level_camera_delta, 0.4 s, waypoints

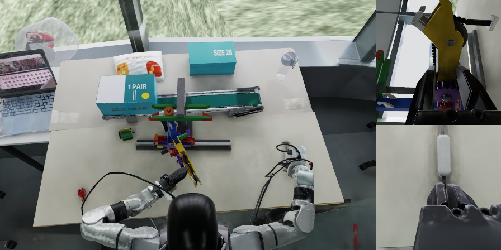R 386 1045 330, 7 88 47, 99 0 -14, 4. L -24 946 283, 78 1 63, 2 100 -4, 24. Camera 1063, -1 90 45, 100 2 0

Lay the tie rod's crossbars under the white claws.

R500501500501500501496 L526502503502489502476
